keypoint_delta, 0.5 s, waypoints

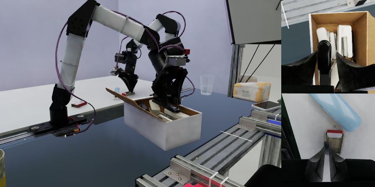R -60 299 1230, -20 93 -30, -66 9 75, 11. L 111 215 722, 35 68 -64, -87 -2 -49, 46. Camera 331, 0 25 97, 100 0 0

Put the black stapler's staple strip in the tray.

R489509504487506529503501513 L500500500496500498504500502
